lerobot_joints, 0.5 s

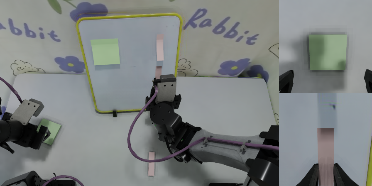R joints 55 101 35 47 47 15, 334 -51 149, 97 10 -22, 10 -99 -2, 18. L joints 21 62 34 -51 10 40, 184 352 86, 24 -9 -97, -32 -95 0, 89. Camera 53 7 728, 38 1 -92, 2 -100 0
{"right_j1.pos": 54.6, "right_j2.pos": 100.5, "right_j3.pos": 35.1, "right_j4.pos": 46.6, "right_j5.pos": 47.0, "right_j6.pos": 15.5, "right_grip.pos": 20, "left_j1.pos": 21.4, "left_j2.pos": 62.0, "left_j3.pos": 34.3, "left_j4.pos": -51.3, "left_j5.pos": 9.5, "left_j6.pos": 39.5, "left_grip.pos": 100}

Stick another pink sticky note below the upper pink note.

{"right_j1.pos": 55.6, "right_j2.pos": 99.4, "right_j3.pos": 34.6, "right_j4.pos": 45.6, "right_j5.pos": 48.0, "right_j6.pos": 16.0, "right_grip.pos": 37, "left_j1.pos": 21.4, "left_j2.pos": 62.0, "left_j3.pos": 34.3, "left_j4.pos": -51.3, "left_j5.pos": 9.5, "left_j6.pos": 39.5, "left_grip.pos": 100}
